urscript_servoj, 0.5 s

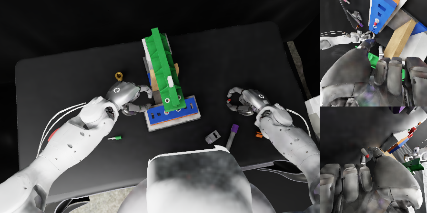R joints 24 -50 41 68 -93 -13 15, 430 -274 20, 19 62 -76, -95 30 0, 24, tips -42 -80 195, -40 -113 196, -22 -78 94, -2 -80 88, 17 -86 79. L joints 61 -51 8 93 -91 -7 6, 435 57 168, -7 -61 -79, 97 -24 10, 19, tips -49 82 188, -48 109 189, -27 82 91, -7 83 86, 12 89 76. Camera 188 52 1101, 23 -3 -97, -13 -99 0
servoj([0.4127, -0.8656, 0.7162, 1.1954, -1.6165, -0.2188, 0.2595]) # right
rq_move(189) # right
set_thumb([-0.042, -0.080, 0.195]) # right
set_index([-0.040, -0.113, 0.196]) # right
set_middle([-0.022, -0.078, 0.094]) # right
set_ring([-0.002, -0.080, 0.088]) # right
set_little([0.017, -0.086, 0.079]) # right
servoj([1.0560, -0.8942, 0.1373, 1.6200, -1.5945, -0.1251, 0.1010]) # left
rq_move(205) # left
set_thumb([-0.049, 0.082, 0.188]) # left
set_index([-0.048, 0.109, 0.189]) # left
set_middle([-0.027, 0.082, 0.091]) # left
set_ring([-0.007, 0.083, 0.086]) # left
set_little([0.012, 0.089, 0.076]) # left

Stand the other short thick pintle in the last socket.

servoj([0.4195, -0.8616, 0.7139, 1.1876, -1.6199, -0.2135, 0.2669]) # right
rq_move(249) # right
set_thumb([-0.038, -0.088, 0.191]) # right
set_index([-0.038, -0.104, 0.192]) # right
rq_move(199) # left
set_thumb([-0.049, 0.083, 0.188]) # left
set_index([-0.048, 0.108, 0.189]) # left
